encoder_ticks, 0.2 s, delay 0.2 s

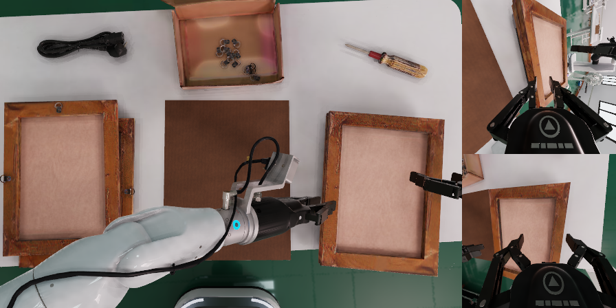R joints 92 -37 -55 33 -88 -75 64, 454 -435 104, 27 24 -93, -2 -97 -25, 101. L joints -87 78 83 -65 84 38 -115, 397 -206 115, 8 -74 -66, -20 -67 72, 32. Camera 447 -6 856, 7 -1 -100, 0 -100 1
3098,1629,1426,2420,1048,1190,2778,101,1059,2933,2994,1305,3009,2479,735,32

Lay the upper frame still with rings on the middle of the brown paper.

3001,1691,1444,2745,1082,1248,2987,58,1005,2762,3024,1134,3067,2491,641,85
